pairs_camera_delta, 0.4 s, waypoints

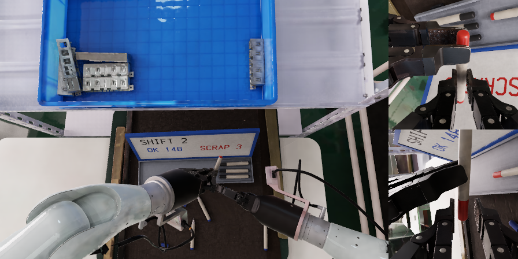R 50 156 674, -81 -26 52, 44 32 84, 20. L 52 120 672, 52 -1 85, -82 -27 50, 9. Camera 871, -5 -22 -97

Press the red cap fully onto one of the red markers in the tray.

R: position x=+26 y=+33 z=-10 rotation rx=-1.0 ry=+2.9 rz=-1.5 grip=+4 | L: position x=-3 y=-18 z=+18 rotation rx=+3.3 ry=-1.2 rz=+5.1 grip=-9
